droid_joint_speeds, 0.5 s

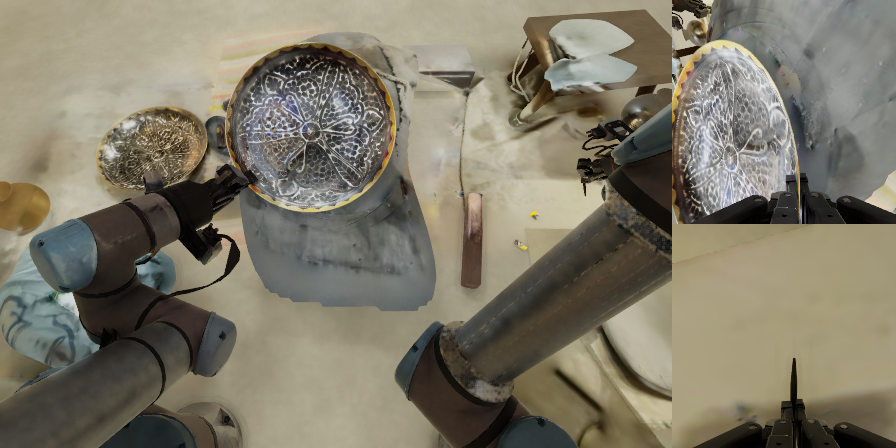R joints 42 -59 107 -156 -78 -31, 577 -615 24, 36 -9 -93, 25 97 0, 4. L joints 69 -99 154 -204 -103 -59, 432 167 223, 71 -50 -49, -15 57 -80, 4. Camera 71 4 750, 46 1 -89, 1 -100 0

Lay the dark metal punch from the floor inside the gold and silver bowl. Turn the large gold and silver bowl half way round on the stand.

[-0.09, -0.41, 0.15, 0.22, 0.09, -0.12, 1.00, 0.57, 0.09, -0.69, 1.23, -0.79, 1.23, 1.00]
